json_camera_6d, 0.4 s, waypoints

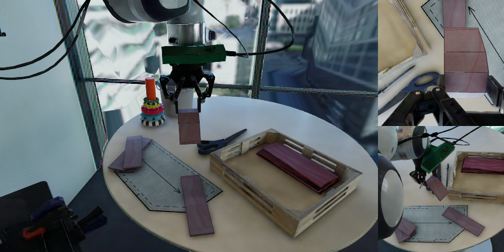R -3 -46 638, 2 89 45, -100 5 -6, 55. Camera 463, -1 -88 -47
{"arm": {"position": [-0.003, -0.046, 0.638], "rotation": [0.074, 0.445, -0.892, -0.997, 0.051, -0.058], "gripper": 0.055}}

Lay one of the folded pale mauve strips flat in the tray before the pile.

{"arm": {"position": [0.168, -0.017, 0.609], "rotation": [0.375, 0.440, -0.816, -0.927, 0.180, -0.329], "gripper": 0.038}}
